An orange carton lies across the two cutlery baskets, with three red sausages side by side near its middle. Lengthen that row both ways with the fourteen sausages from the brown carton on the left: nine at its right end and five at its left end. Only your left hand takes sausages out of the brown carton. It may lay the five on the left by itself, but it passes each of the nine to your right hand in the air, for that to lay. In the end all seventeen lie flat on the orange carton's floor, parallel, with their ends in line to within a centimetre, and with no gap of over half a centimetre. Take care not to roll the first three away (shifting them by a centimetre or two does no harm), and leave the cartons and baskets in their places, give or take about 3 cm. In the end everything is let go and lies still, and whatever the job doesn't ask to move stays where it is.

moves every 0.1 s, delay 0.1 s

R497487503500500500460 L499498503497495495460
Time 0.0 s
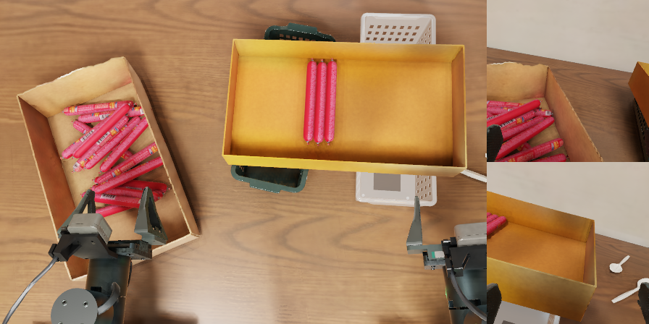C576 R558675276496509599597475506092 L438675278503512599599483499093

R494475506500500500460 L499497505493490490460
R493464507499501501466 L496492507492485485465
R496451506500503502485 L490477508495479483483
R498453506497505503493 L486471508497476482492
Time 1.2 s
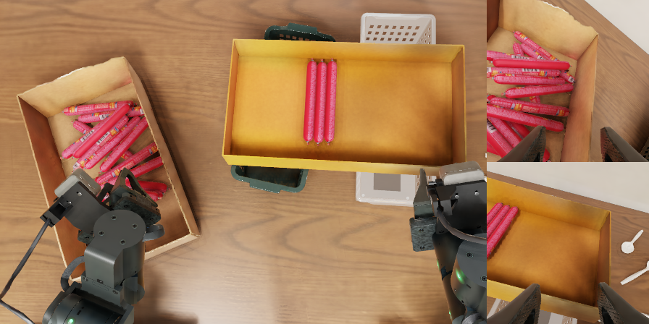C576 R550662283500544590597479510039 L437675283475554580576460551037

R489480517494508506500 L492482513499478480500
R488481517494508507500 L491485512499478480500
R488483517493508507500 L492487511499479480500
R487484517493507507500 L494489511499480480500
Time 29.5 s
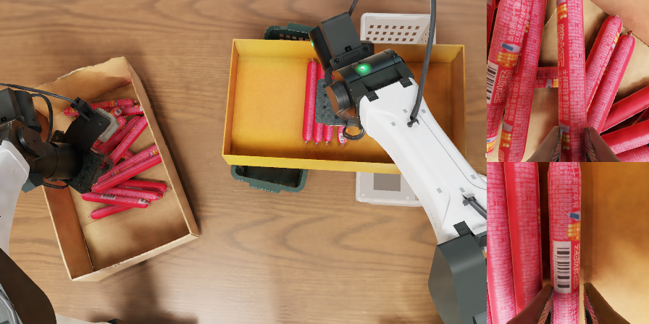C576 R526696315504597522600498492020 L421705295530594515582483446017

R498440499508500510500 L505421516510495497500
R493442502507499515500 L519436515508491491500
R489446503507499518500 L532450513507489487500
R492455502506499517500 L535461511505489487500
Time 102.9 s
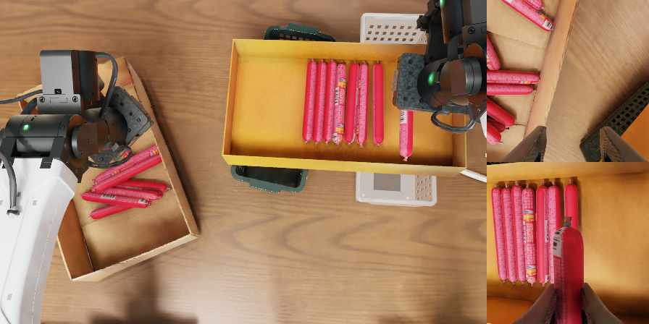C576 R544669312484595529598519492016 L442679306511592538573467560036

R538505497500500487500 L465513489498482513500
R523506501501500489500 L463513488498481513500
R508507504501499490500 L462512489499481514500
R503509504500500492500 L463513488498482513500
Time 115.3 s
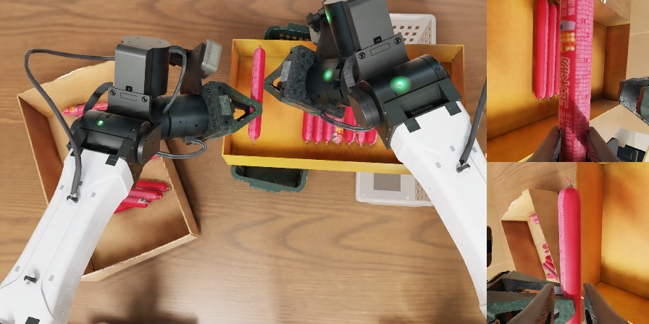C576 R495662313435571527572569492020 L490667306578558525560420498017

hold
hold
R498503500500499500514
R496506500500499500514
R492511502500499500507
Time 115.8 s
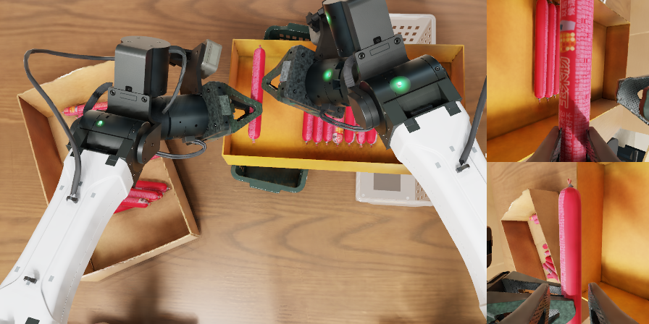C576 R495662313434570527571570492030 L490667306578557525560420498017

R491514503
R491515503
R495515503
R496517504497501498500
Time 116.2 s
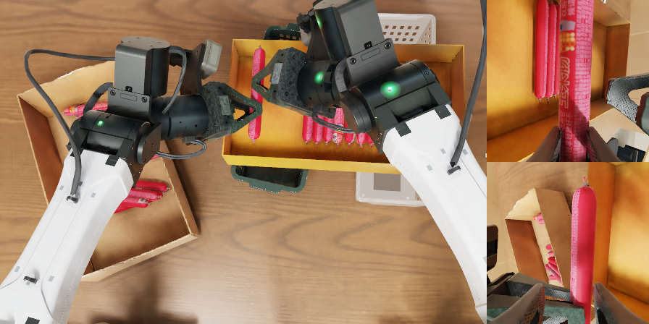C576 R492662313433569528570571496033 L490667306578558525560420498017

R496519506497501498500
R495522506497501498500
R494525506496501497500
R495526506496501497500
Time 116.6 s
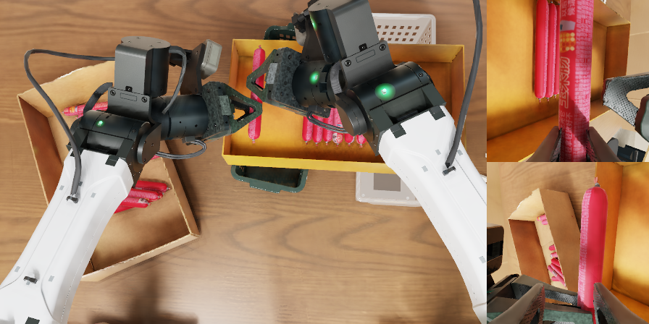C576 R490662313432567528570572497033 L490667306578558525560420498017

R497524506496501497500
R499521506496502497500
R500520505496502496500
R500520505497502496500
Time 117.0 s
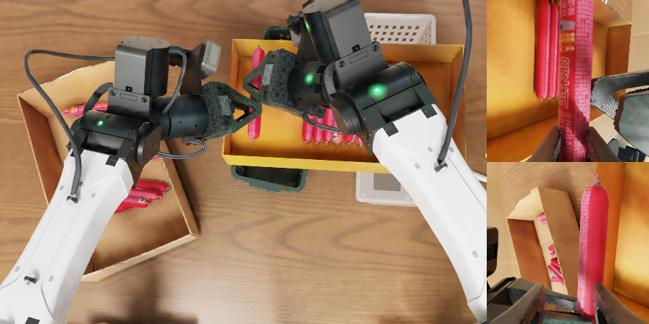C576 R489663313432568528570572496033 L490668306578558525560420498017

R500519505497501496500
R500519505497501497500
R501517505497501497500 L502498500
R500510503 L502497499
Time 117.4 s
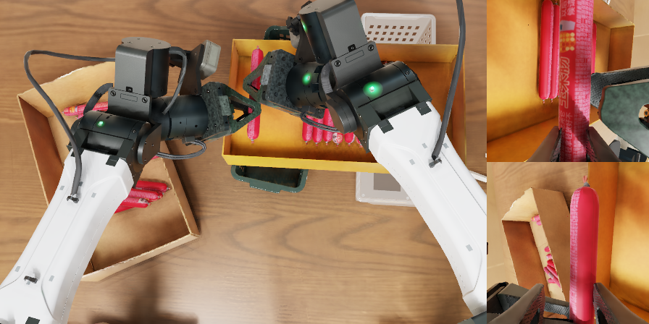C576 R489667314433570527571570494033 L490668306577559525561421499017

R501501501 L501497500
R500496500 L501498500
R500496500 L501498500
R500496500
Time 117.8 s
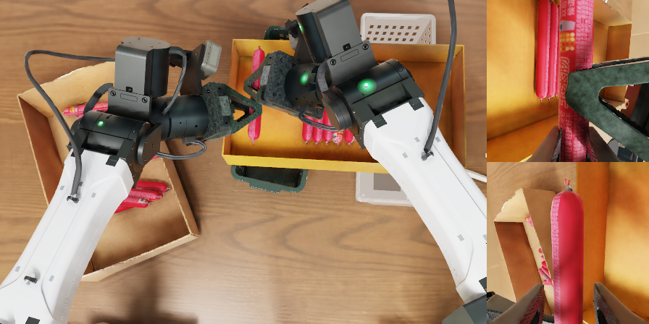C576 R489669315435571526572569493033 L490668306578558525560420498017

R500496500
R500496500
R500496500
R500496500
R500496500
R500496500
R500496500
R500496500
R500496500
R500496500
R500496500
R500496500
R500496500
R500496500
R500496500501500501477
R500497500501500501477
R500497500501500501488
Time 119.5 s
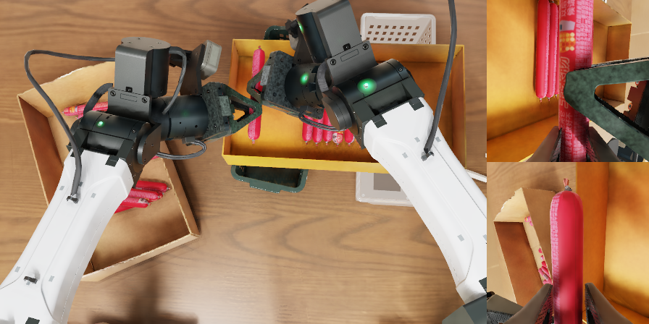C576 R489669315435571526572569493019 L490668306578558525560420498017

R500498500500500500495
R500498500500500500495
R500498501501500500495
R500498500500500500505
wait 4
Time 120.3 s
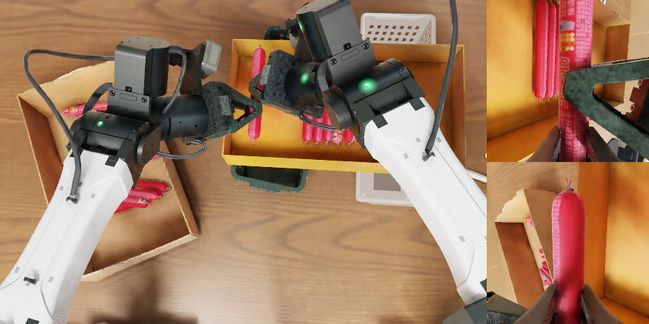C576 R489669315435571527572569493015 L490667306578558525560420498017

hold
L500502500500500501521
L500502500500500501521
L499502500500500501512
R499502499 L500501501
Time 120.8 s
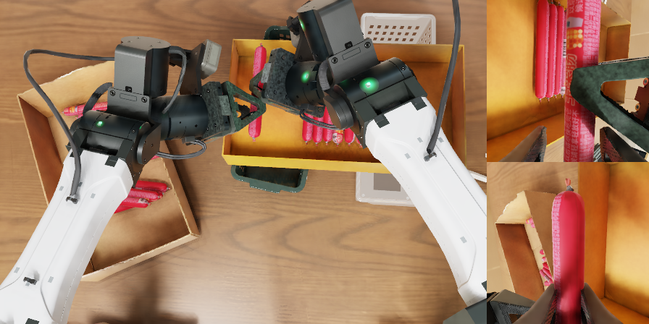C576 R490668315435571527572569493015 L490667306578558525560420498036

R499503499
R499502499
R499502499 L488493496501502502500
R499502499 L476484492502504504500
R499503499 L475482492504505504500
R512494497501500497500 L472484495508509507500
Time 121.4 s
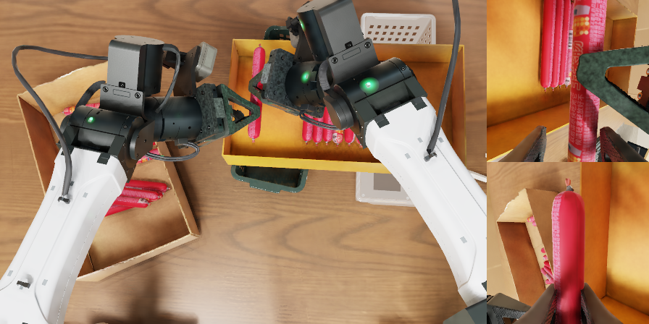C576 R489668315434570526571570493015 L487665304576561522563422500036

R523485493501500494500 L473490493509513510500
R524480496503500495500 L477496497509512509500
R531477503508501493500 L476505500510513511500
R542484506508502490500 L472515498507514514500
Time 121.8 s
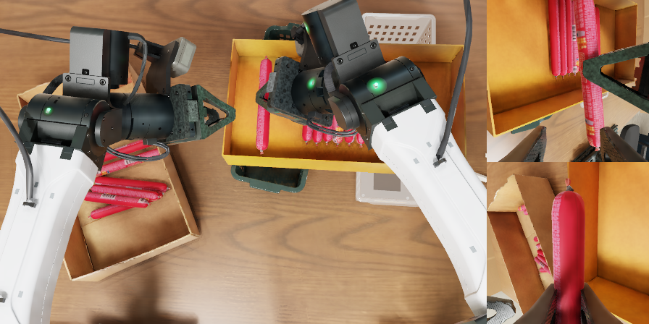C576 R493666310437574522575566491015 L479659301573566519568428488036

R540493507507502489500 L474519500505512513500
R542498509507502488500 L473522502506513514500
R545501508507501486500 L471523500506513515500
R541501508507501487500 L474522501504511513500
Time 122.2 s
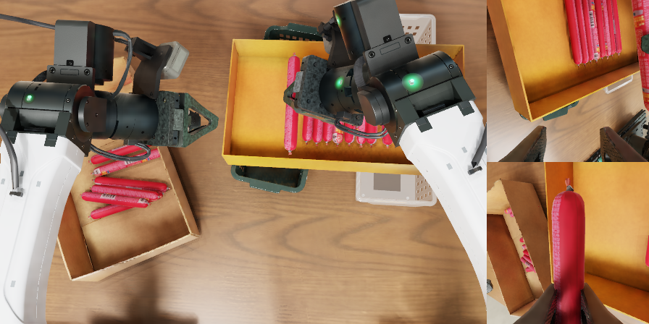C576 R504664309444580523580559491015 L472661300566573515574438474036

R544500509508501486500 L472523500504512514500
R547502506507501485500 L471524499504513515500
R543503506505501487500 L473523499503511513500
R545505505505501486500 L472523499503512514500
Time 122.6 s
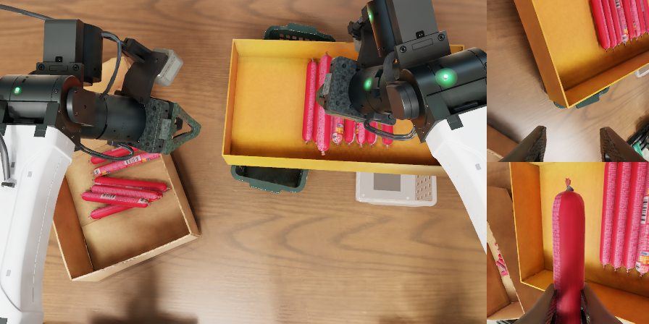C576 R515664309454585526586550493015 L465665299558581513578450461036

R548508503504501484500 L470524497503513515500
R543507503504501485500 L473522497502511513500
R546509502503501484500 L471523496501512514500
R550512500502501483500 L469526494500513515500
